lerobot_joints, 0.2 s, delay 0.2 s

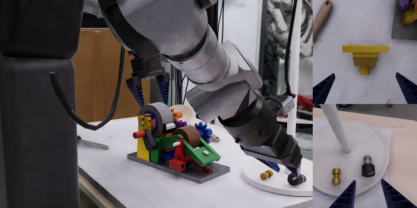R joints -8 -45 40 -92 7 23 -36, 403 -252 55, 74 18 -64, 24 -97 1, 45. L joints -28 57 -36 -91 71 63 132, 360 244 107, 11 -34 -93, -92 -38 3, 102. Camera -261 -909 385, 47 86 -21, 88 -48 0
{"right_j1.pos": -8.2, "right_j2.pos": -45.3, "right_j3.pos": 39.9, "right_j4.pos": -91.8, "right_j5.pos": 7.0, "right_j6.pos": 22.9, "right_j7.pos": -35.7, "right_grip.pos": 43, "left_j1.pos": -27.9, "left_j2.pos": 56.6, "left_j3.pos": -35.8, "left_j4.pos": -91.4, "left_j5.pos": 70.6, "left_j6.pos": 62.6, "left_j7.pos": 132.0, "left_grip.pos": 99}

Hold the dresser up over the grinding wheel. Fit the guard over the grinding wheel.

{"right_j1.pos": -8.2, "right_j2.pos": -45.3, "right_j3.pos": 39.9, "right_j4.pos": -91.8, "right_j5.pos": 7.0, "right_j6.pos": 22.9, "right_j7.pos": -35.7, "right_grip.pos": 42, "left_j1.pos": -27.8, "left_j2.pos": 55.5, "left_j3.pos": -36.5, "left_j4.pos": -90.2, "left_j5.pos": 69.5, "left_j6.pos": 61.3, "left_j7.pos": 132.9, "left_grip.pos": 100}
